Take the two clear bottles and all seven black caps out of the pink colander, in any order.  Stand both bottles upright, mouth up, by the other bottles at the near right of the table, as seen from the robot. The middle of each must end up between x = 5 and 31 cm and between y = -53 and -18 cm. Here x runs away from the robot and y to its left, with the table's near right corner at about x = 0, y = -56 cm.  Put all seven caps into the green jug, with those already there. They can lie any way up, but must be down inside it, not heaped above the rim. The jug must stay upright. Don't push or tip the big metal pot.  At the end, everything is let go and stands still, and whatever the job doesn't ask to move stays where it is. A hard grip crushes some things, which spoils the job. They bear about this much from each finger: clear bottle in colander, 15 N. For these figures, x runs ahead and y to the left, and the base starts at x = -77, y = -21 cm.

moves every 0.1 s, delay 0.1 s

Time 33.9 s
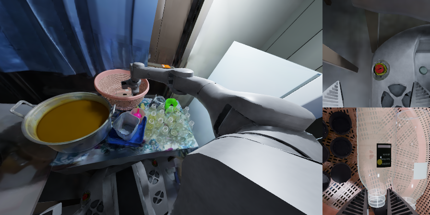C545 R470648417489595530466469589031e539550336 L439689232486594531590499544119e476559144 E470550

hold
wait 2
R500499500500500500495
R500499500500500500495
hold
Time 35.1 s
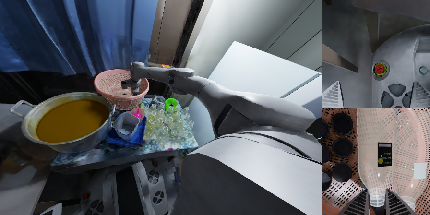C545 R470646416489595529466469589026e540549337 L439689232486594531590499544119e476559144 E470550

R504467495500500500508
R503470497
R502477498
R501488499
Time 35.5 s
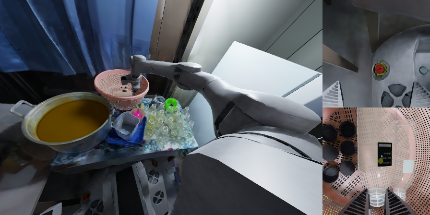C545 R471636414489595529465469588026e545544339 L439689232486594531590499544119e476559144 E470550

R501496500
hold
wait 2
R498492502501502505500
R496485504503504509500
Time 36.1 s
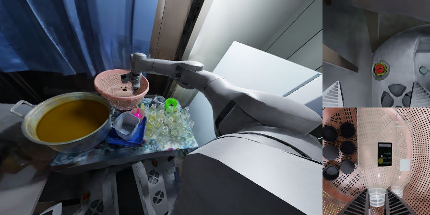C545 R471633414488595530466468588026e547543340 L439689232486594531590499544119e476559144 E470550

R495468511508506517500
R493457514511508523500
R501451511515509525500
R506453504517509525500
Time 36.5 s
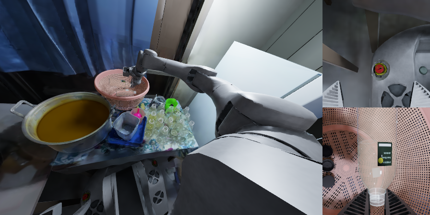C545 R465615420466583545485449585026e562546339 L439689232486594531590499544119e476559144 E470550

R514461494518509522500
R519469487517508519500
R523477476517507515500
R526480470518507512500e536532459
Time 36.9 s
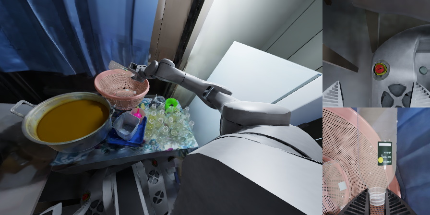C545 R468593420450552569516427566026e583557328 L439689232486594531590499544119e476559144 E470550

R531484460518507509500e534530456
R535488454519508507500
R539490449519508504500
R542489446520507502500
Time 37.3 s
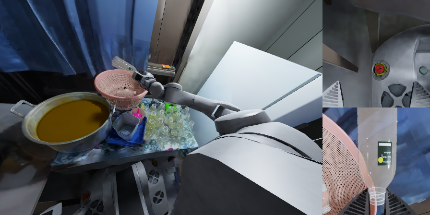C545 R480580406453521586534414539026e596567312 L439689232486594531590499544119e476559144 E470550

R544491445519507500500
R544495444517506498500
R540496449515505497500
R536498455514505496500e522502455
